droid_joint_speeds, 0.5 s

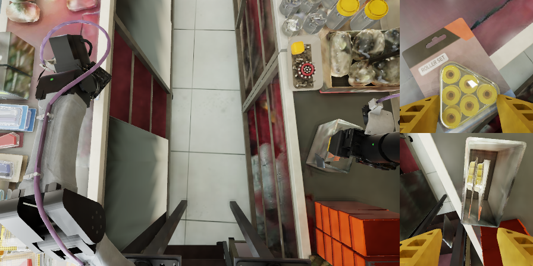R joints -27 114 97 -74 -3 -11, 339 -342 120, 1 5 -100, -27 -96 -5, 57. L joints 12 134 112 -44 -19 -37, 524 341 74, 31 39 -87, 79 -61 1, 59. Camera 306 -2 697, 13 4 -99, 1 -100 -4

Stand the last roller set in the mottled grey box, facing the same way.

[0.10, -0.20, -0.13, -0.03, -0.45, -0.48, 0.38, -0.06, -0.67, -1.09, 0.81, 0.71, 1.13, 0.48]
